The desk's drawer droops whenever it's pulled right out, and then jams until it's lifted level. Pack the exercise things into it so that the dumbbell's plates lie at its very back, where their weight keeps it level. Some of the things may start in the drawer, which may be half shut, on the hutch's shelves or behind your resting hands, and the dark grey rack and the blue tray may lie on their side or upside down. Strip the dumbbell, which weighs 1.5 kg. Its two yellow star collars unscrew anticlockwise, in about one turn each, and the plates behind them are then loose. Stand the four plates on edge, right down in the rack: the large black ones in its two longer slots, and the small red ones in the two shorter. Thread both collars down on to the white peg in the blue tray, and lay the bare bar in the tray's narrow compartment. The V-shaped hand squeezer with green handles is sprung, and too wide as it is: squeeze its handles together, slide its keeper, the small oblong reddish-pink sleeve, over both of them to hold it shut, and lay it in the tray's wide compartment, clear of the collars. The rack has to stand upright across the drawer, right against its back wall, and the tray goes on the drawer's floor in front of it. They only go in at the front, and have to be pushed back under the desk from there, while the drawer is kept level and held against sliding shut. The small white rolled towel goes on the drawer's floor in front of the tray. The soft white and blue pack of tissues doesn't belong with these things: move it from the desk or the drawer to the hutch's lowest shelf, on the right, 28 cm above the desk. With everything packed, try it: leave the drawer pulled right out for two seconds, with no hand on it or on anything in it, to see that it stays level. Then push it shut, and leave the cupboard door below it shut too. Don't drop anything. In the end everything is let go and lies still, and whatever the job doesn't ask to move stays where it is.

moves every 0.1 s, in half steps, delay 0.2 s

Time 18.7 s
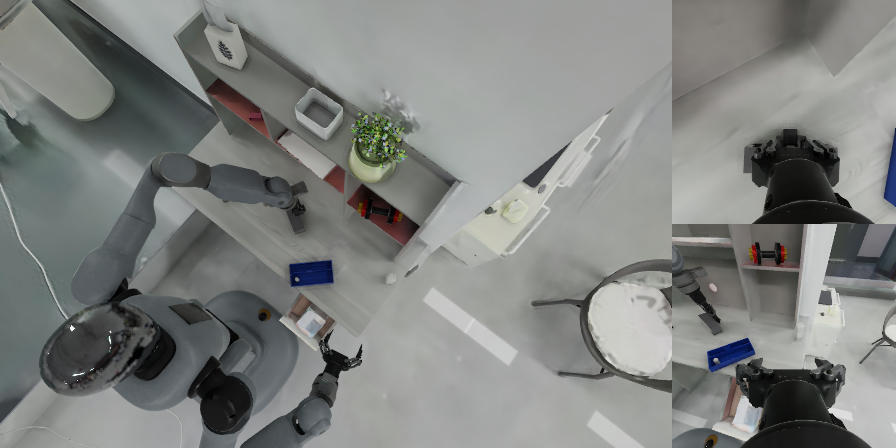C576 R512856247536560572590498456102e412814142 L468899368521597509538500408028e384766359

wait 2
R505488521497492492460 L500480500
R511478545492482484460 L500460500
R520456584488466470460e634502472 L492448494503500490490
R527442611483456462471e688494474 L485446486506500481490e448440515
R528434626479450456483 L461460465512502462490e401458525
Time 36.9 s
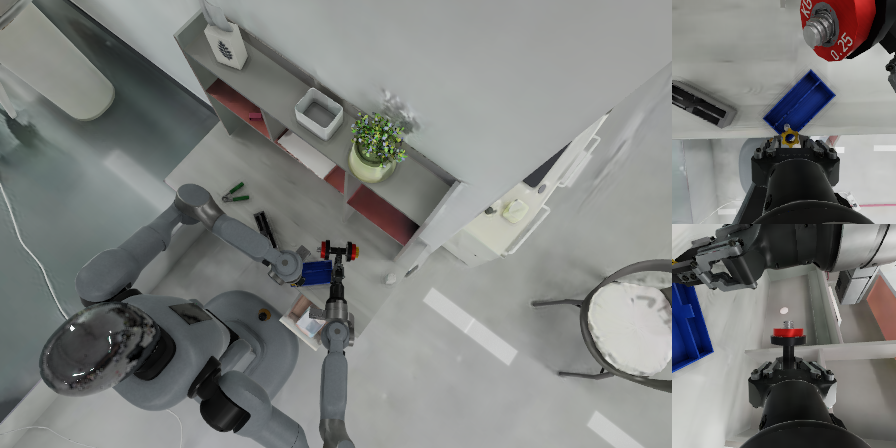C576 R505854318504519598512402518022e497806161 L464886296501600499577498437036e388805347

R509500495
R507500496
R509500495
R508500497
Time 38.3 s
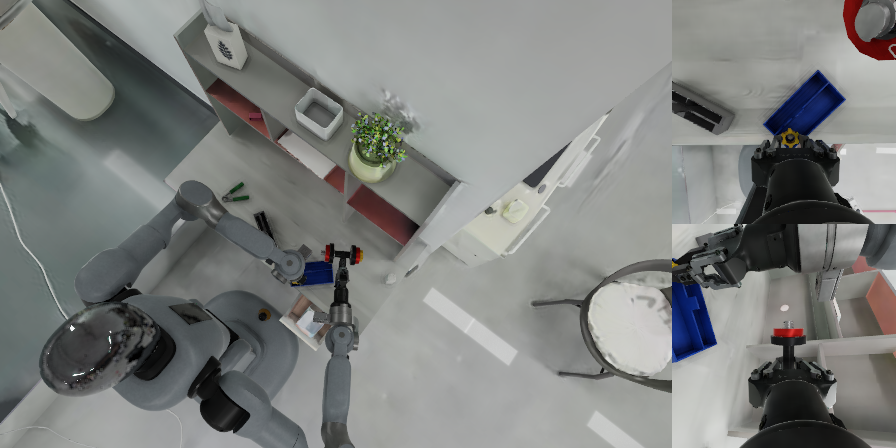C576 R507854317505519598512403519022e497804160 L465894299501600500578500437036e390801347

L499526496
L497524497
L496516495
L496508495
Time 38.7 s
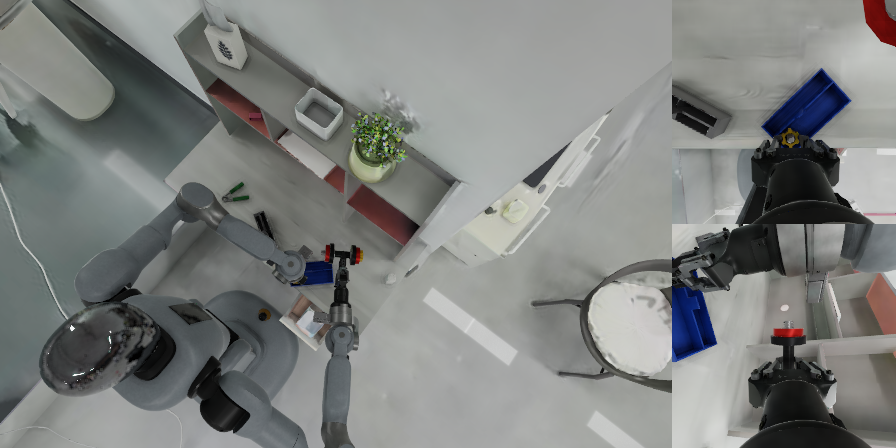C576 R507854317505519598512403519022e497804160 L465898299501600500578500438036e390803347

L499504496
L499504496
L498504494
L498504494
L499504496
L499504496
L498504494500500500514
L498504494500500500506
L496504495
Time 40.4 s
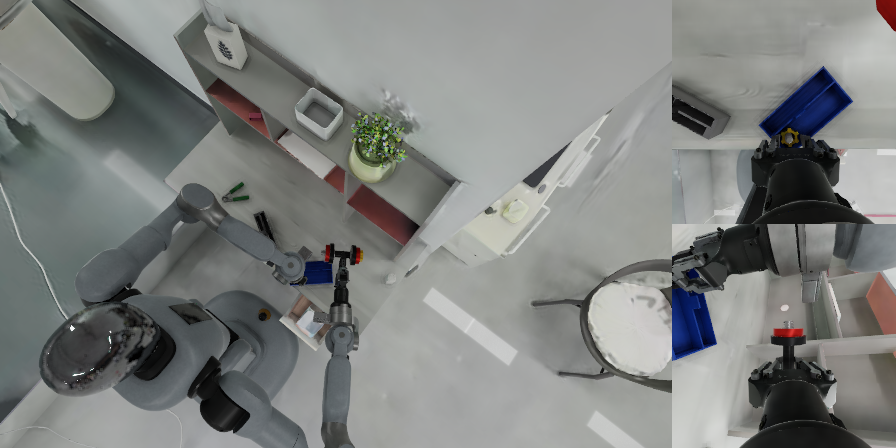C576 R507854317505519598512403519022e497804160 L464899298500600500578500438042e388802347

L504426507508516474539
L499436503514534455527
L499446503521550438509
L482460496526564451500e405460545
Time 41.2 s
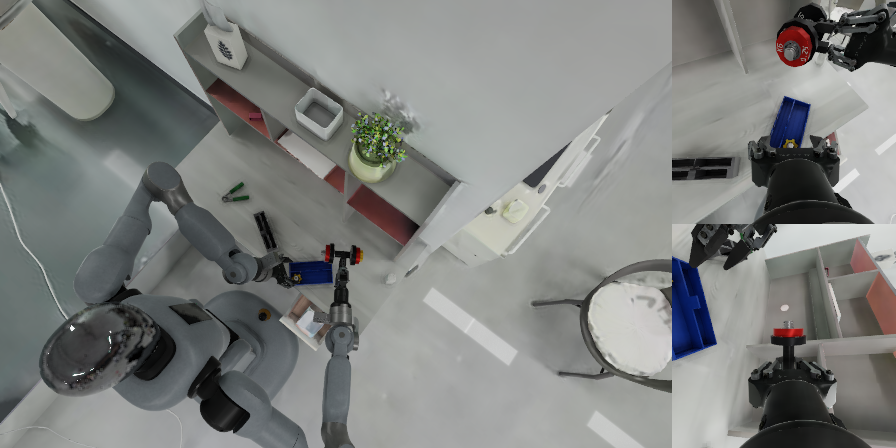C576 R507854317505519598512403519022e497804160 L464878303551585508522496402080e368788361

L492478513551578506500
L497476510553580505500
L493476511553582505500e558374491
L491478511553580507500e570356476
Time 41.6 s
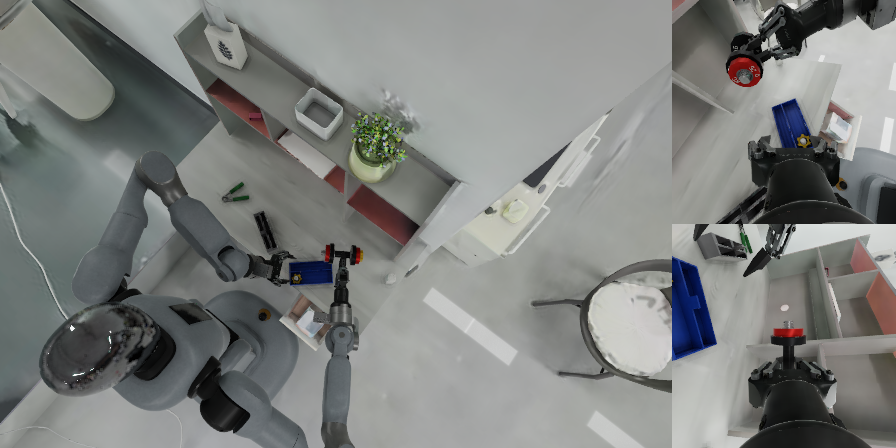C576 R507854317505519598512403519022e497804160 L464873304555583506463530412080e372770362

L492476515555580507500
L492478513553580507500
L492478515553580507500
L492476515547580509500e559364412
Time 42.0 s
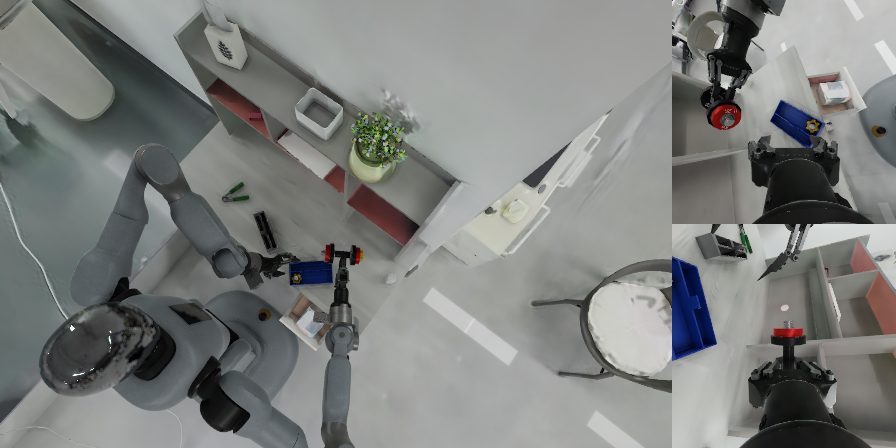C576 R507854317505519598512403519022e497804160 L463868306554584505422553466080e384743355

L490476514542580513500e535380416
R481508500500490500490 L492472520527578518500
R460516501503478501490 L494470519515576525500
R433530502505464503490 L503462533501572534500e462462494
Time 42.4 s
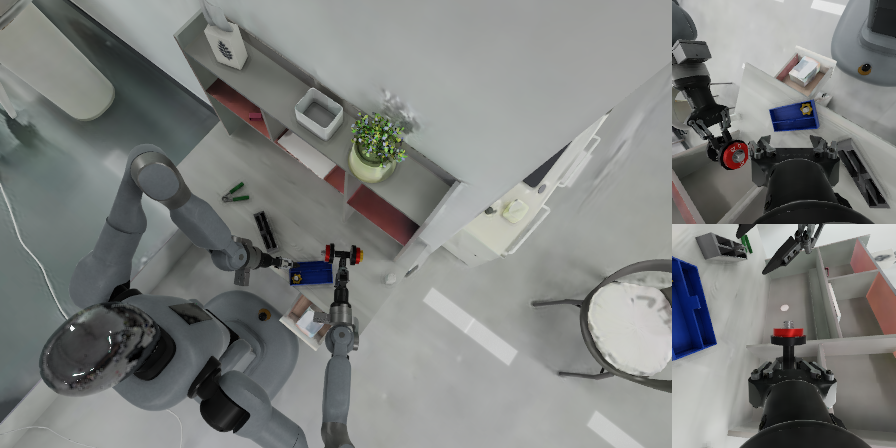C576 R506854317502519598512402519022e497804161 L460864305547588495417546532080e392721342

R418542502506456504490 L501460529486568545500e470514531
R412546502504454507490 L518462530484550535500
R417544503504454507490 L521470525488538527500
R417542505506454506490 L518484517496518512500e498544532
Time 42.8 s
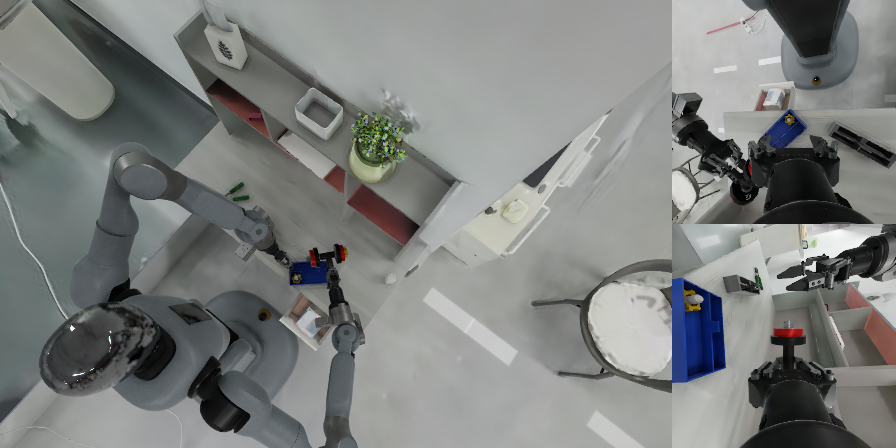C576 R486862316467514593507402518022e497811168 L457857309509596472433527569080e389717341

R418542507506454506490 L516494509e474546549
R435534507504464507490 L508498497
R453524510504474505490e531502566 L507496496
R477512508503488503490e531488540 L504498499e487518519
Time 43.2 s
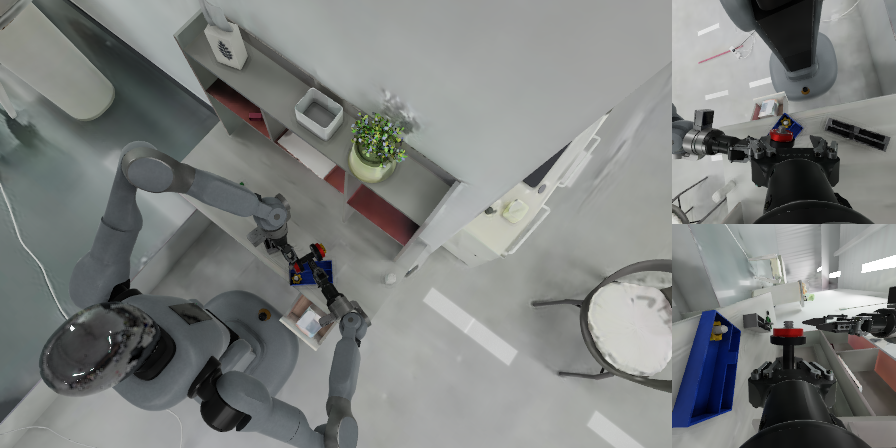C576 R470869316440509579505401515022e499817178 L459856311505596471436525572080e388722345

R492508503 L504498499e487518519
R498504501 L505498496
L503498497
L502498499
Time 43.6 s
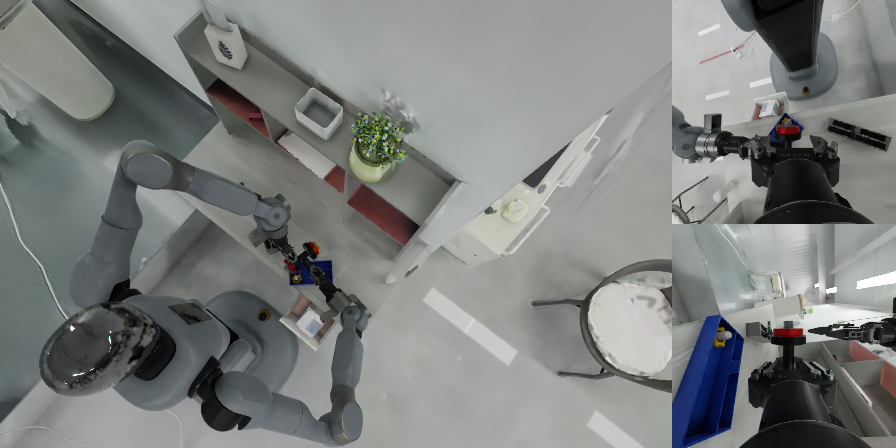C576 R468870317437508577505401515022e501817183 L459856311505596471436525572080e387724347

hold
hold
hold
hold
hold
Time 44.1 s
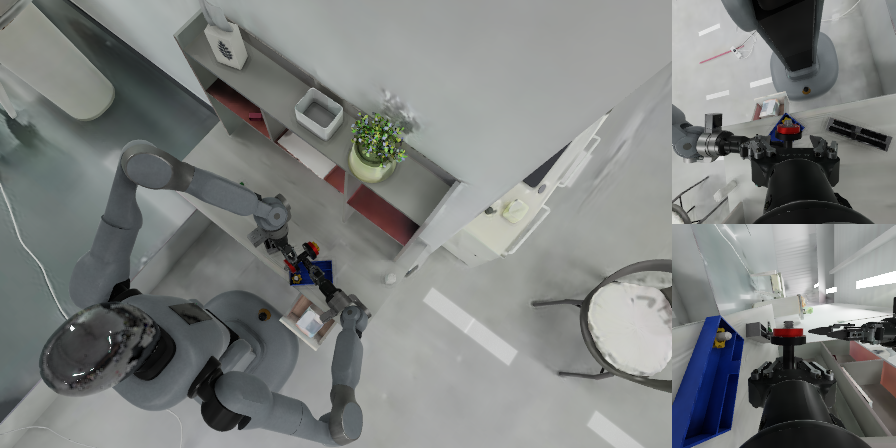C576 R468870317437508577505401515022e501817183 L459856311505596471436525572080e387724347

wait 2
L501518491
L499538485
L497552478e507560527
L497556480e501572534
L501550478
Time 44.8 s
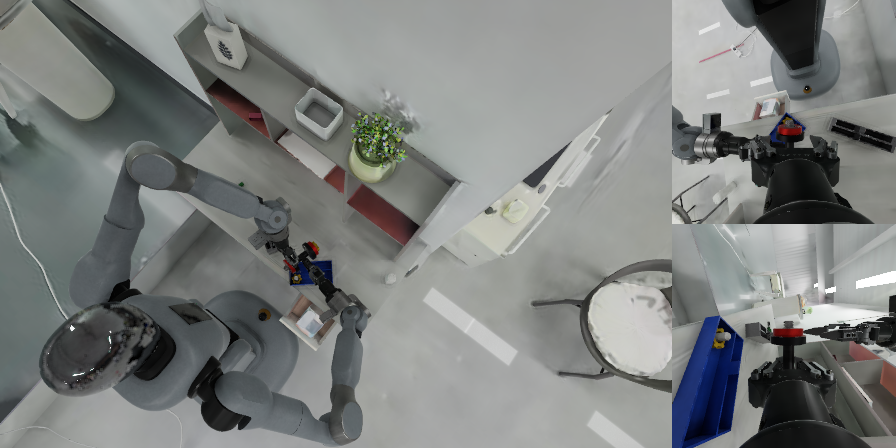C576 R468870317437508577506401515022e501817183 L459862309505596472436525573080e389729349

L505542484
L504524492502500499460e501532510
L499510498502500499460e495522510
L501500496497500499460
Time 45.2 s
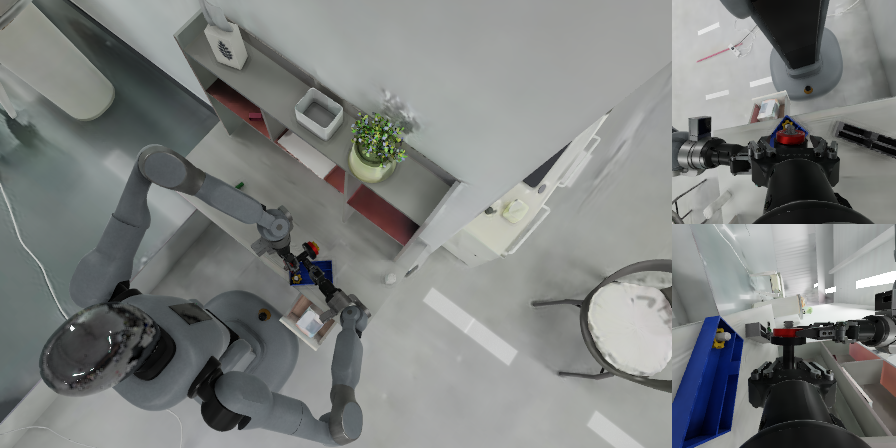C576 R468870317437508577506401515022e501817183 L460870306505596472436525572065e390738352

L499500498498500501460
L499500498500500500460
L499500498500500500460
L485498486
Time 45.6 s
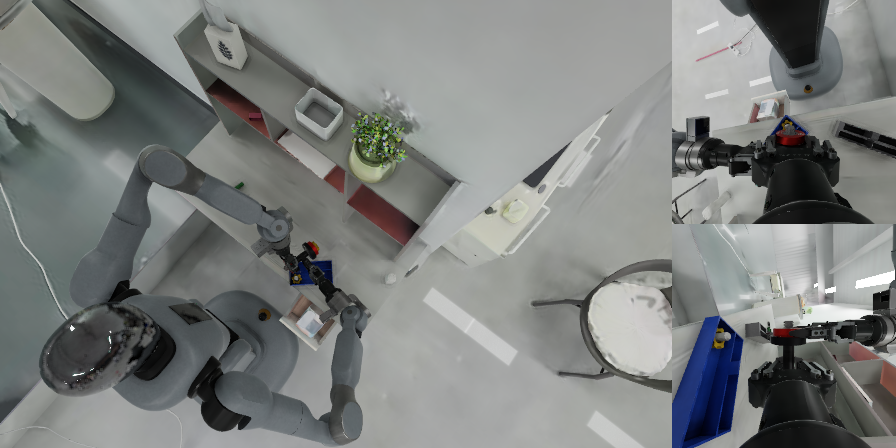C576 R468870317437508577506401515022e501817183 L460870306506596472436525572060e389740353

L470494474
L456490464
L451488462e466510518
L441494501509512501490e460510520
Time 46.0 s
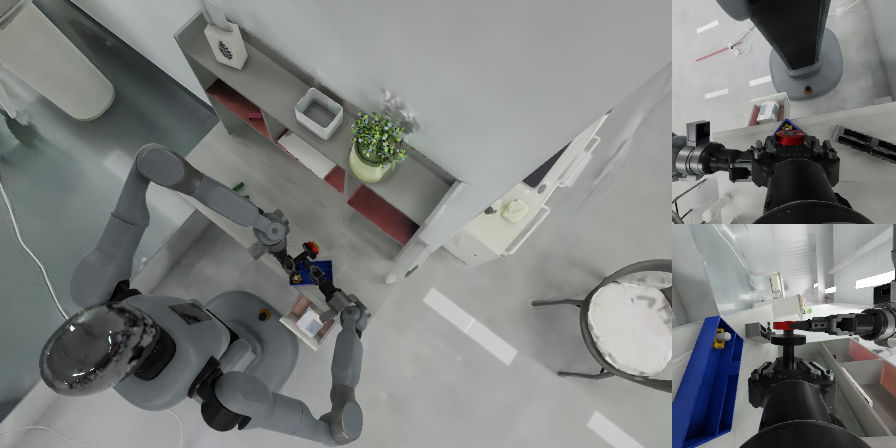C576 R468870317437508577506401515022e501817183 L455869302506596472436525572060e386739354

L436500534518524502490
L458512582522526503490
L480524615524526502490e479508511
L496530630523524501490e481520513
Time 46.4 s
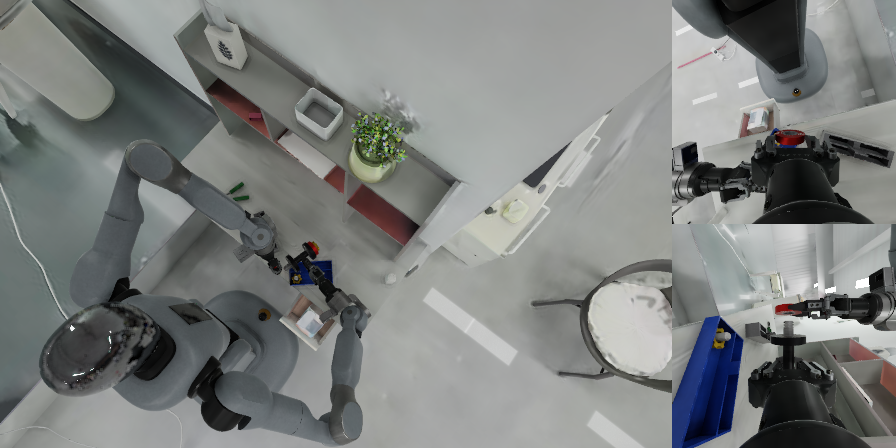C576 R468870317437508577506401515022e501817183 L444870309502598482447516583060e380739357

L502530624522522501490
L502524594515514501490
L500518570511508501490
L498508532504504501490
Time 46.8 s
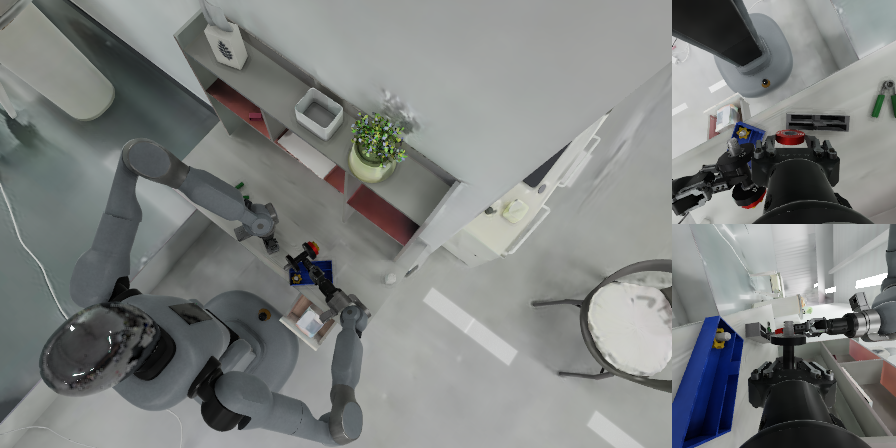C576 R468870317437508577506401515022e501817183 L444876335500600499461501592060e378741358

L499502509
hold
hold
L483500493501500497490
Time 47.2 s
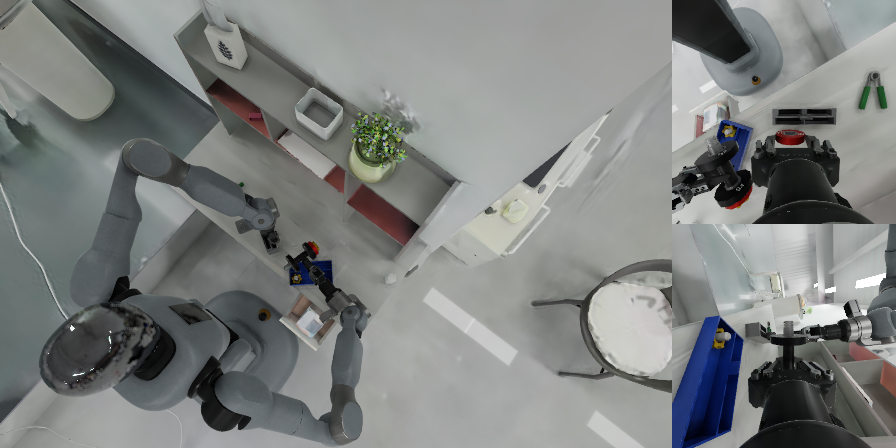C576 R468870317437508577506401515022e501817183 L444876338500600500462500593060e376741359

L468502486503500495490
L451502479503498495490
L449502475504498492490
L464514482503500495490
L478526486
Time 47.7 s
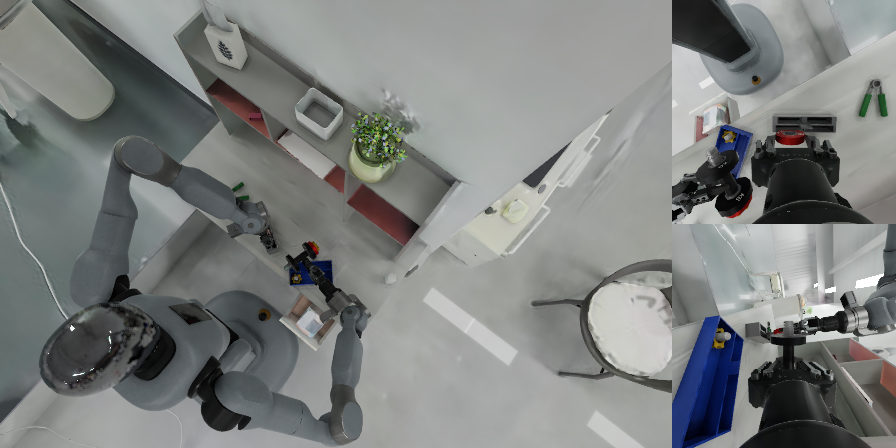C576 R468870317437508577506401515022e501817183 L436877335505600503460499592060e372742360

L492532496
L497534499
L501528502
L501522502
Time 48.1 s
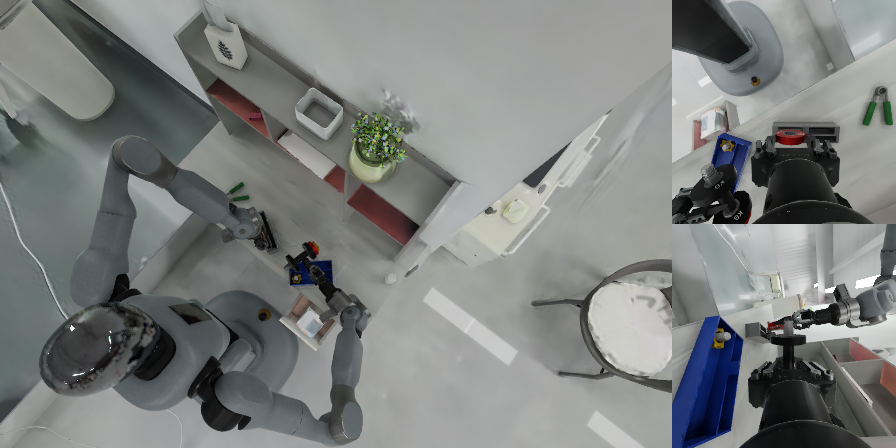C576 R468870317437508577506401515022e501817183 L434883333505600502461500592060e370745361

L501520502
L502520499
L500512500
hold
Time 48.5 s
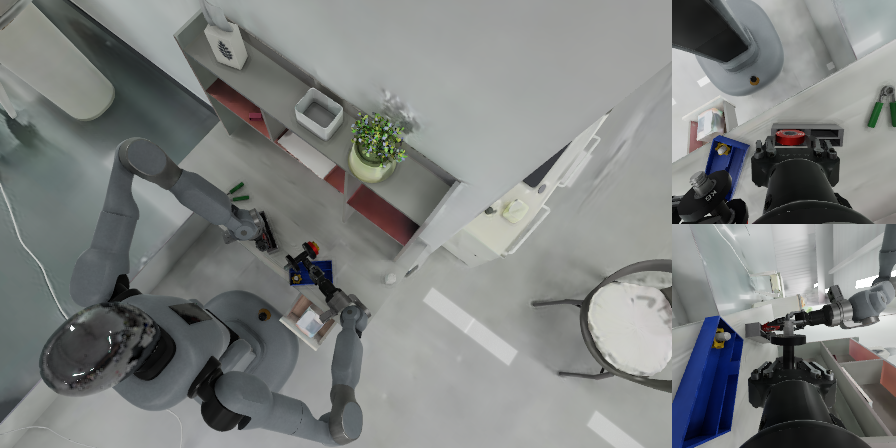C576 R468870317437508577506401515022e501817183 L434887333505600503461500592060e372747362

hold
hold
L501508502501500497490
L503516501
L497512499500498500514
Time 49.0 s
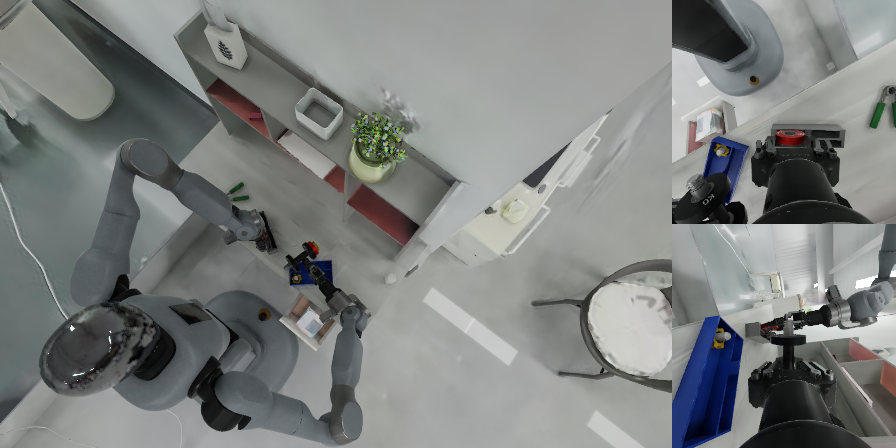C576 R468870317437508577506401515022e501817183 L434888334506600503461499592060e372748362

L500504500500498500507
L500500500500500500505
hold
hold
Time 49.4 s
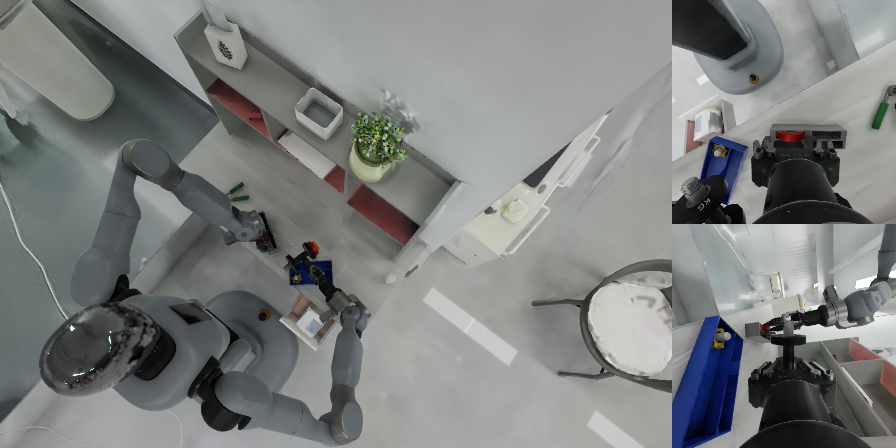C576 R468870317437508577506401515022e501817183 L434889334506600503460500592067e372749362

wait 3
L498478501
L497458499
L507430496499498498524
L511412490497496499524
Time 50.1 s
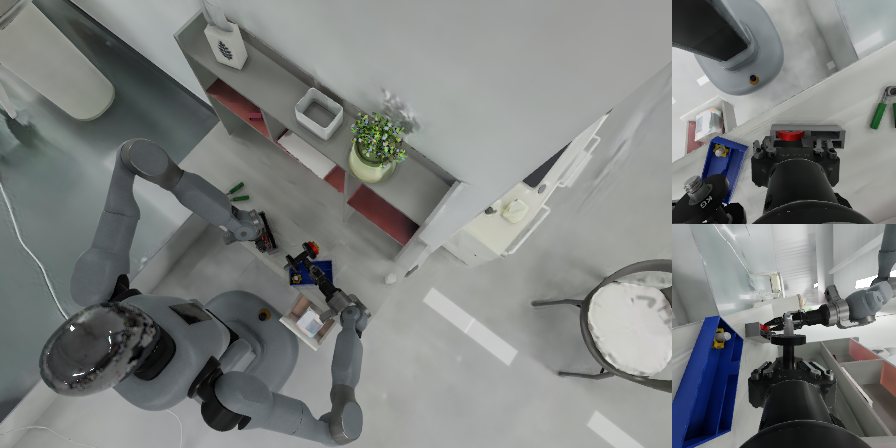C576 R468870317437508577506401515022e501817183 L434886334506600503460500592067e371746361

L537394483496492499516e477454493
L555384475493488498500e490458489
L575394466489484498500
L581408464485480499500
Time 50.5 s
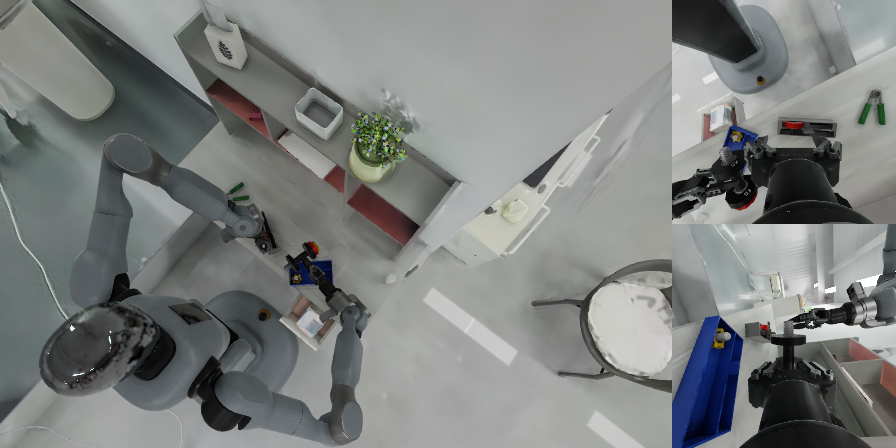C576 R468870317437508577506401515022e501817183 L439865330505600499454503589090e369737360

L590454448475478502500
L597490438467474503500
L575512447470480504500e549562507
L554512465475486502500e527562510
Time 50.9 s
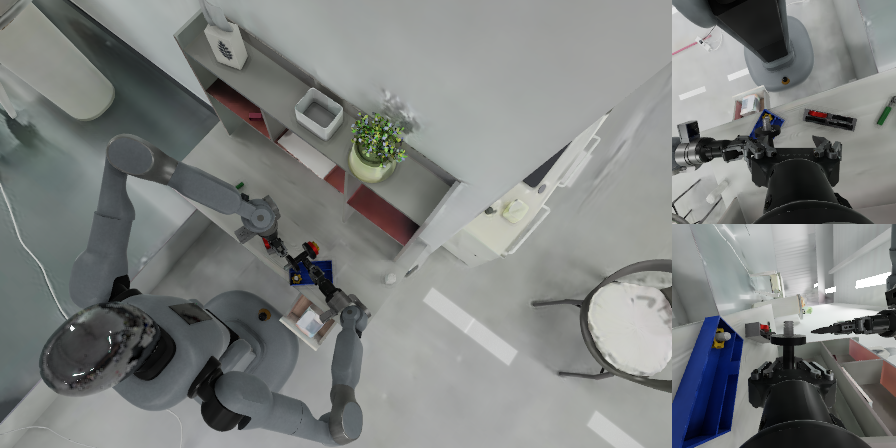C576 R468870317437508577506401515022e501817183 L456855317505598481441518578090e375735357

L527508480485492501500
L509502497
hold
hold
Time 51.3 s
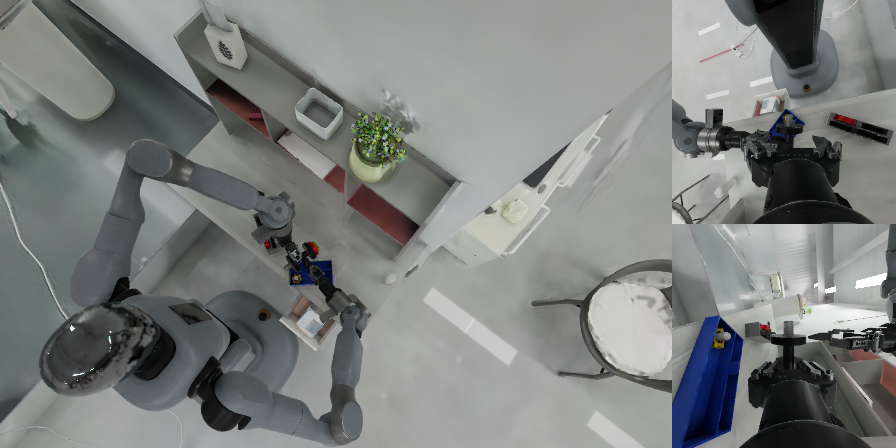C576 R468870317437508577506401515022e501817183 L463856313505596471436526572090e381743358

hold
L499518492
L497538486
L496552482
L496556482
L499552484e512548504
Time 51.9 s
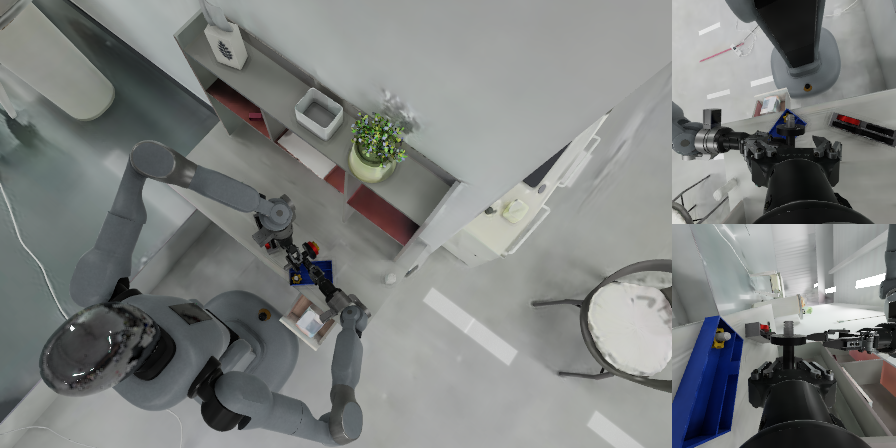C576 R468870317437508577506401515022e501817183 L463862311506595471436526572090e382746358

L500546487e508550506
L501524491500500500460
L500506500500500500460
L503500501502500499460
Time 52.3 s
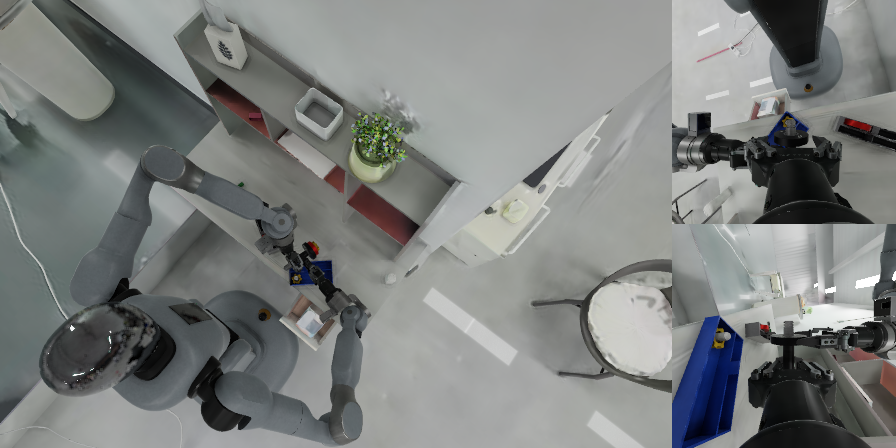C576 R468870317437508577506401515022e501817183 L462871308505595471436526573080e384753359

L503500501500500500460
L503500501500500500460
L502500499500500500460
L488496489
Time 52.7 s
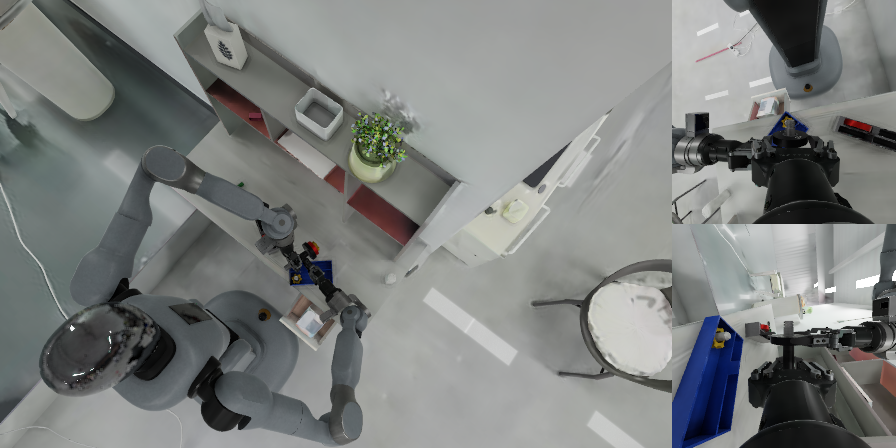C576 R468870317437508577506401515022e501817183 L462871308505596471436525573072e384753359

L476494479
L459490467
L453490461
L450490464501502502490e470504510
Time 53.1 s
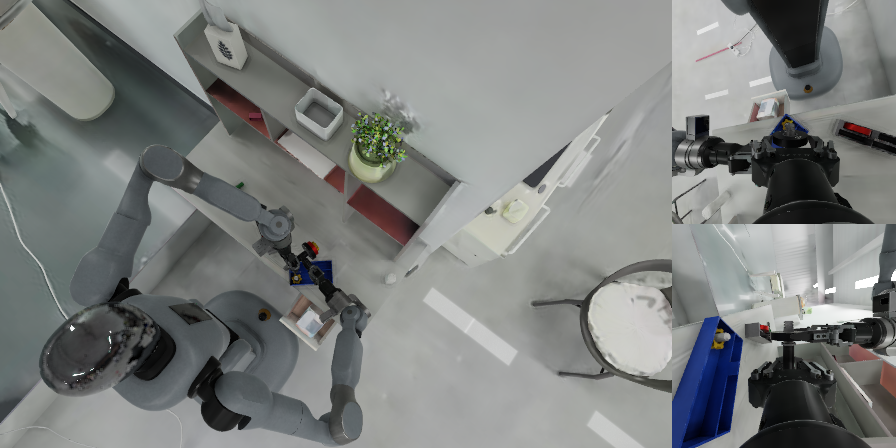C576 R468870317437508577506401515022e501817183 L459870305506596471436525572072e382753359

L447492469503504501490e470506510
L442506511513514500490
L438514548522524501490
L457518593524524502490
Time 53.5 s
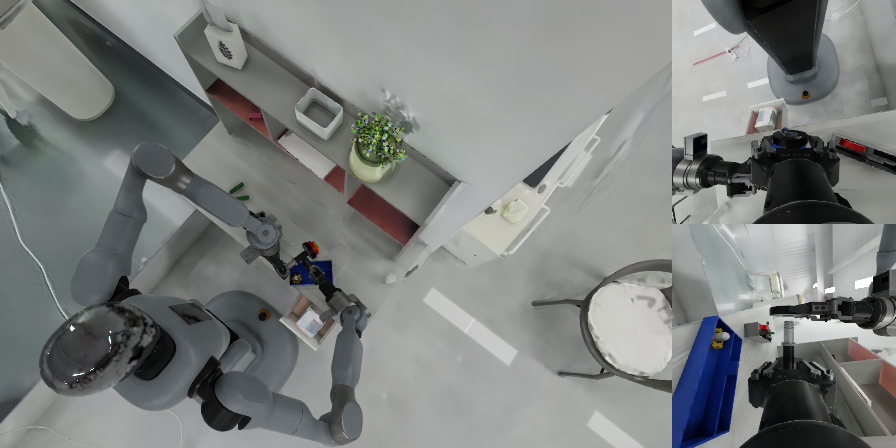C576 R468869317437507577506401514022e501817183 L448870302504597475440522577072e376753361

L481516612522522501490e471504508
L498516625522518501490e473508509
L502516620522516501490
L505512589515512499490
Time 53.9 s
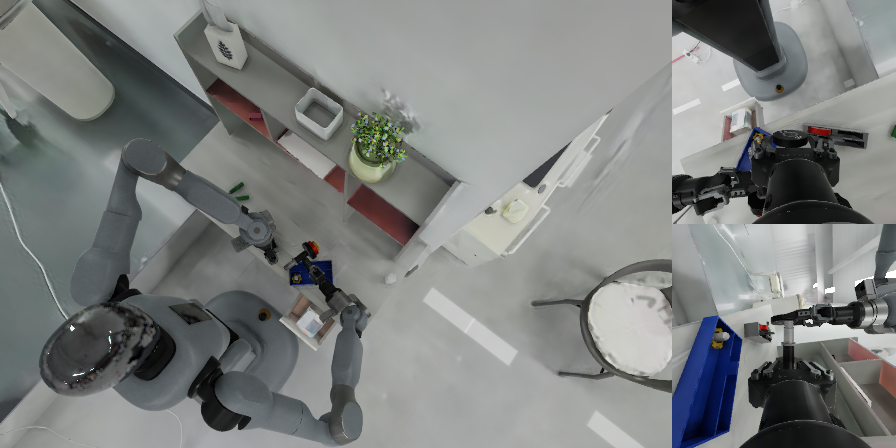C576 R468869317437507577506401514022e501817183 L442874323499600492454507589072e371752362

L500508563508508499490
L500504530
L499502511e506490498
Le508490497
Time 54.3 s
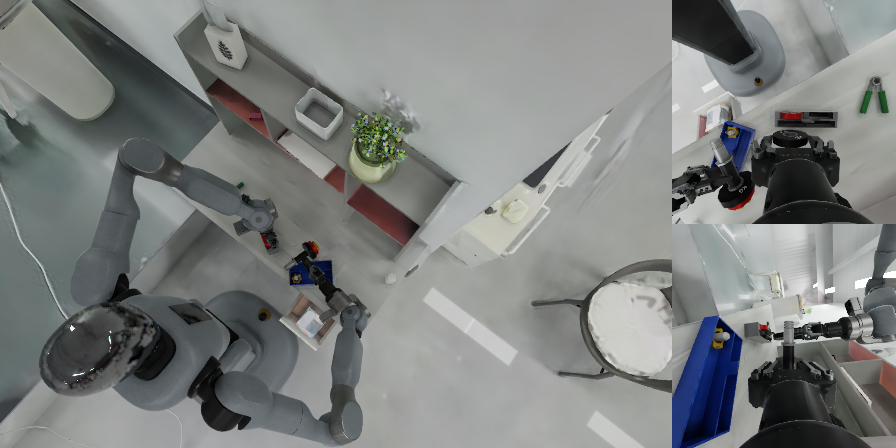C576 R468870317437508577506401515022e501817183 L442875337499600500461500592072e369752363

L504496505
L505496503
L503496503
L503496503
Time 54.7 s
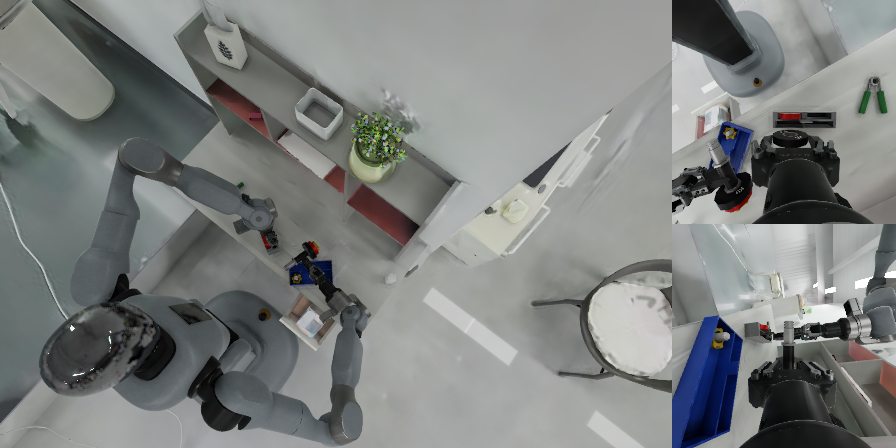C576 R468870317437508577506401515022e501817183 L442876337499600499461500592072e371752362

L503496503
L503498503
L503498503
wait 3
L492508496498498511490
L482520491494496521490
L489530498497498516490
L492538503498498507490e529506492
L494532500e521500493
L495524504
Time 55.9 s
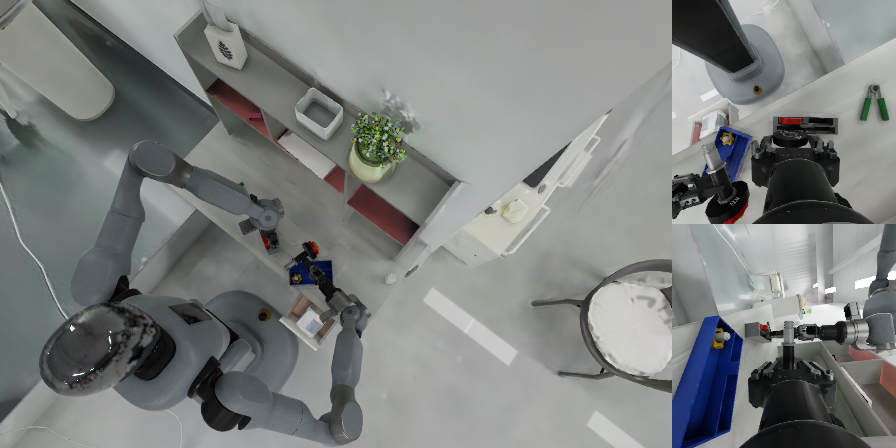C576 R468870317437508577506401515022e501817183 L440881335489599496459499591072e377752361

L499518504
L497520499
L497516497e515496495
L492514494e513496496
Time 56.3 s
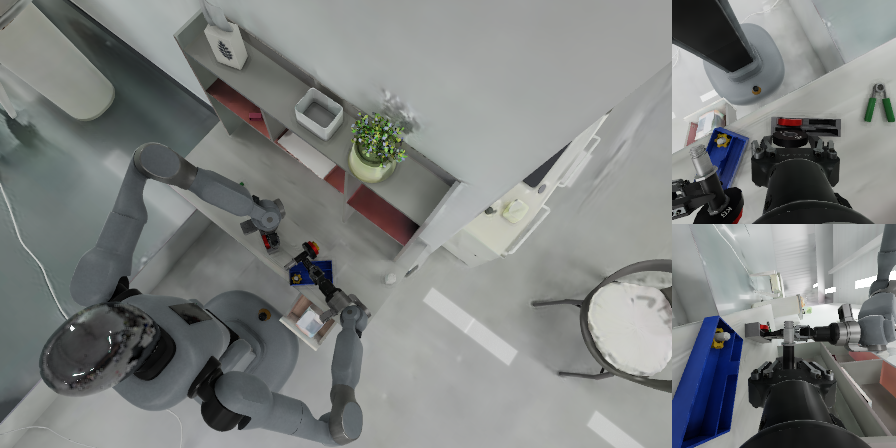C576 R468870317437508577506401515022e501817183 L441884337490599496459499591072e379752360

L484514491
L482514491
L482514491
L482514491
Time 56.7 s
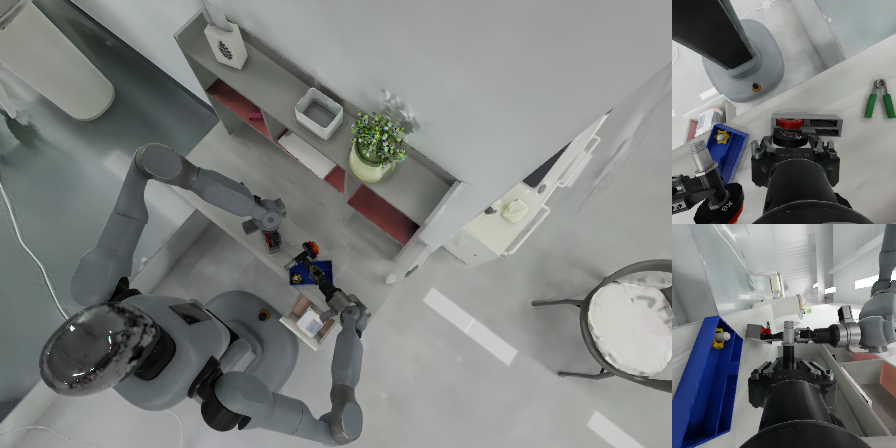C576 R468870317437508577506401515022e501817183 L442884337491600497459499591072e380751360

L482514491
L482514491
L482504491
L482496491
L484490491
L494484496e506470492
L498488501e508474493
L498494501
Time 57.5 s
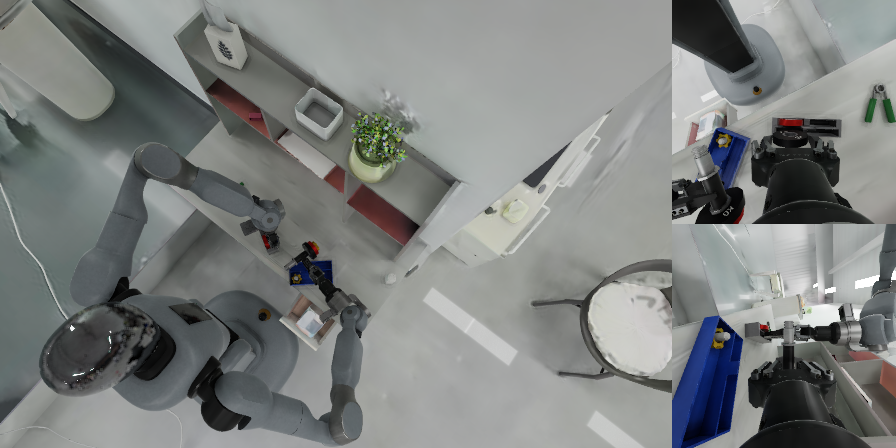C576 R468870317437508577506401515022e501817183 L440882336489599496458499591072e380750359

L495500497
hold
hold
hold
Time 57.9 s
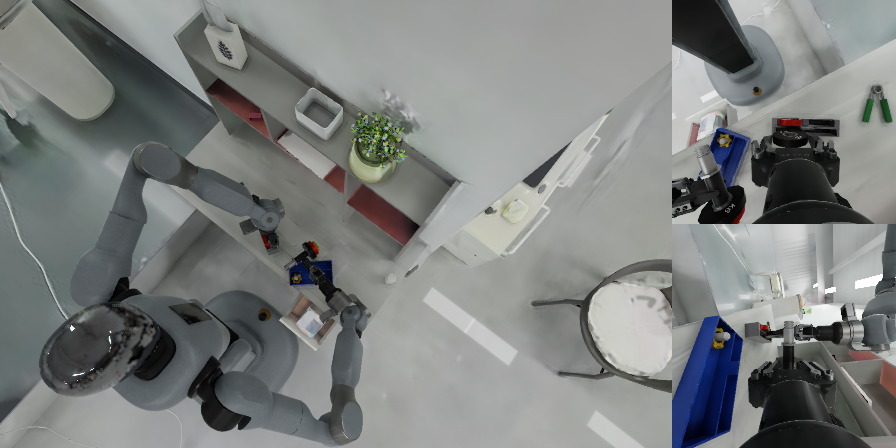C576 R468870317437508577506401515022e501817183 L440882336489599496459499591072e381747359

L497502499500502500490
L497504497500504500490
L497510497
L495514497e515494493
L495516497e518494492
L499514504
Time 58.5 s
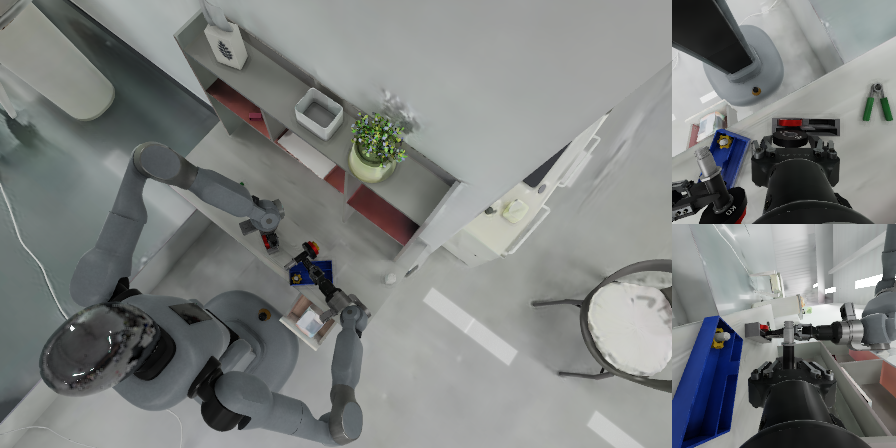C576 R468870317437508577506401515022e501817183 L439883335489599495460500592072e382747359

L501514504
L500516500
L499512498
L499506498e509496495
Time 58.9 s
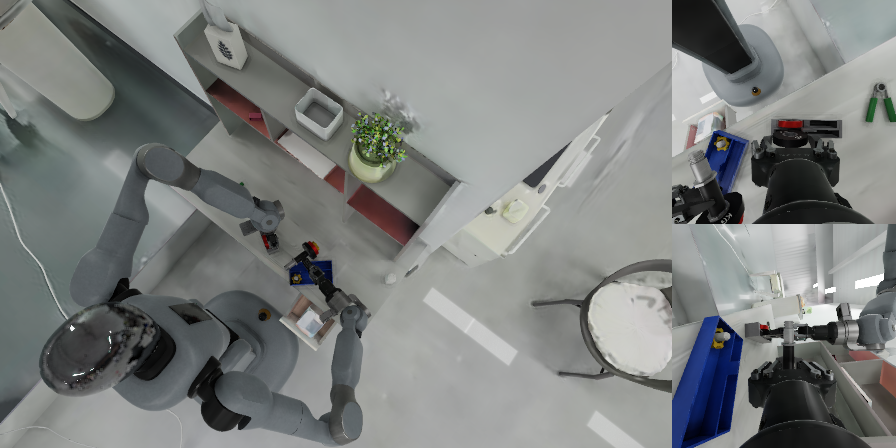C576 R468870317437508577506401515022e501817183 L439886336489599496460499592072e384747358

Le507494496
hold
hold
hold
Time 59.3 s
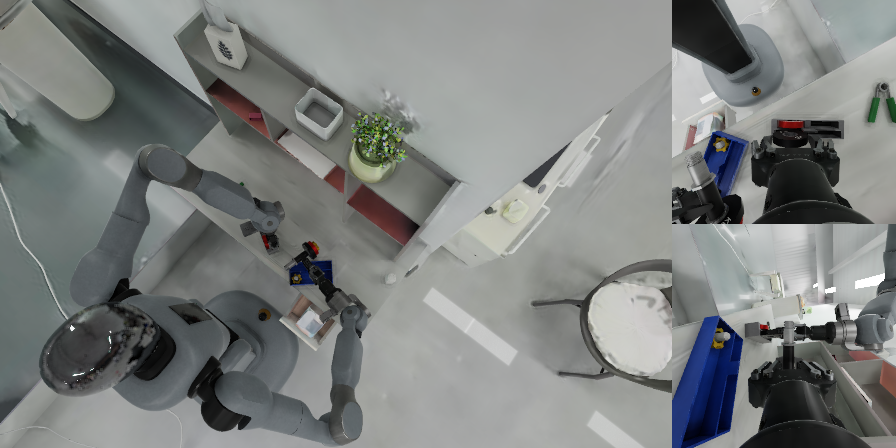C576 R468870317437508577506401515022e501817182 L439886335489599496460499592072e385748357

R501498502493512511490 L498514501
R503494501488524521490 L498526501
R496490495483534531490 L497522499500500500514
R492486496478542541490e493474449 L497508499500500500507
R487484494480538553490e492482458 L497504499500500500505
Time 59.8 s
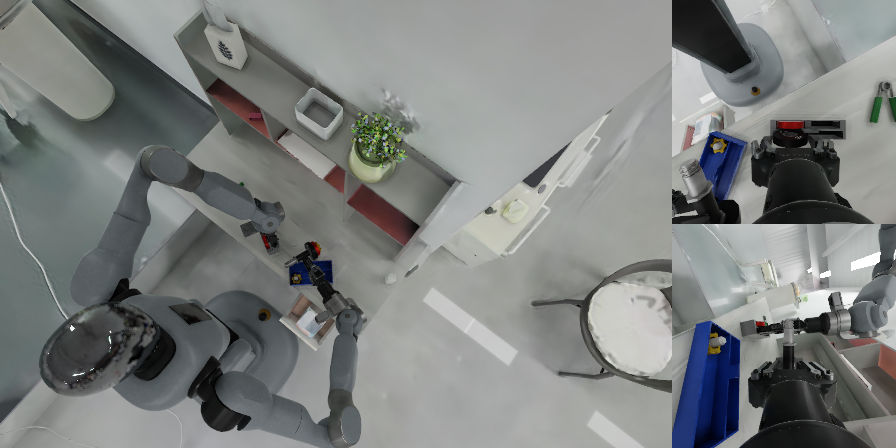C576 R471869319451507587523405520022e500816178 L439889336489599496460499592072e385749357

R478488493482532559490 L497504499e511494494
R483492493484530565490 L500482500e506478494
R485490492486528570490 L503458501
R486490496490526575490 L505446496504506486472
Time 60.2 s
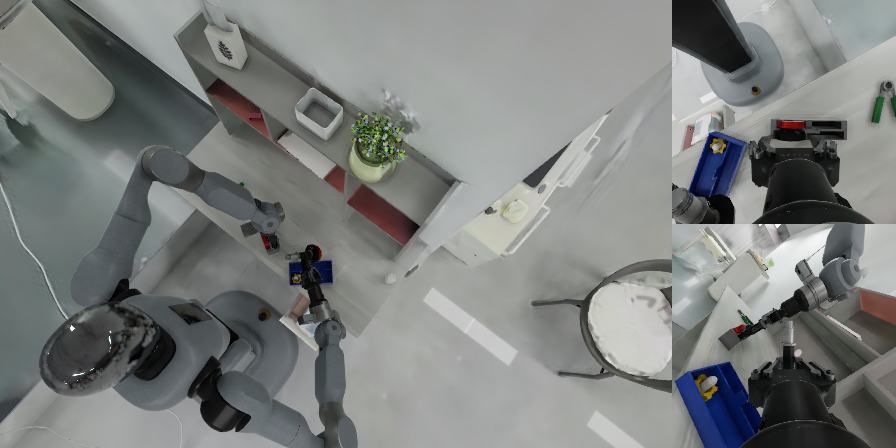C576 R472867319476504597566428519022e497815171 L439888335489599496460499592079e384747357

R483488499492524577490 L506446487507510472472
R481488500493520578490 L499458465509518446481
R481486500495518580490e466520482 L500470449515526425495
R483486499500516580490e464522482 L480482429513528420500
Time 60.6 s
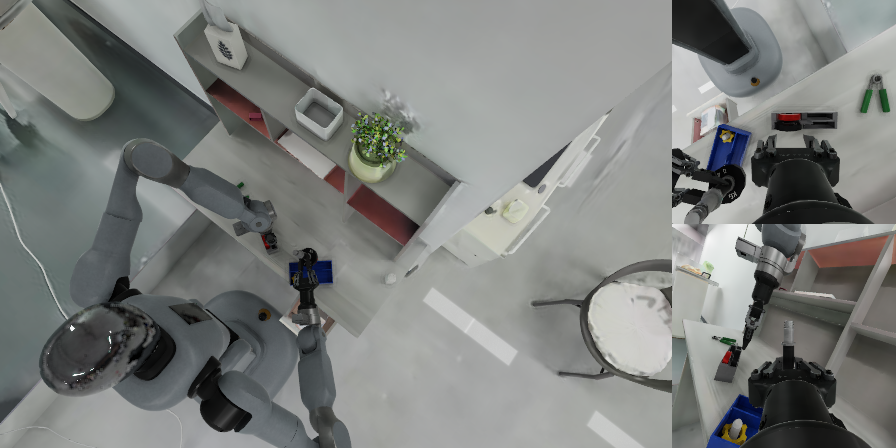C576 R472868318497506600599485504022e492817167 L445876337522597507469500595051e368743360

R485486501500514580490 L481484420512532418500
R488488502502510580490 L479486425515530413500e382610514
R486488503504508581490 L484482429517530406500e401642506
R486488503506508580490e463520485 L483480432517532401500e411666494
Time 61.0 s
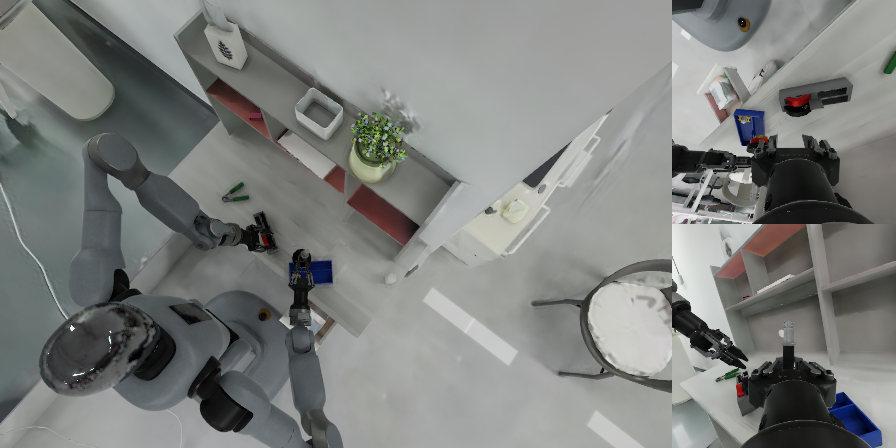C576 R472869318505509599592538492022e487820165 L445871329567574508487500599051e348753364

R488490502508506580490e456524483 L479480433518532397500e423684480
R492490501511506581490 L472488442515528413500e421672466
R494494502511506581490 L469496451512524428500e369670432
R496498501508506580490 L470512479509512463500e389612440
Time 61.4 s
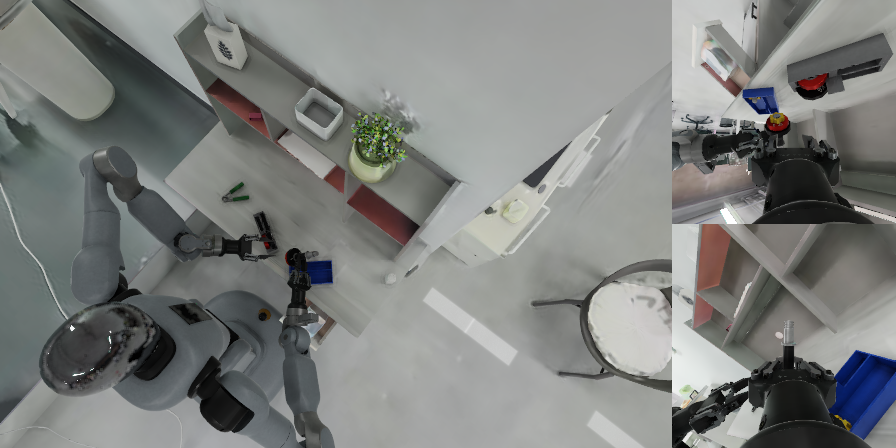C576 R471870318505510599552585489022e481824163 L447865319596527499503492600051e334775362

R496496499510506579490 L479518511507500489500e440544466
R498492501510504560490e461518490 L495506510
R498494501508504542490e465516491
R500492500505504521490 L497504499
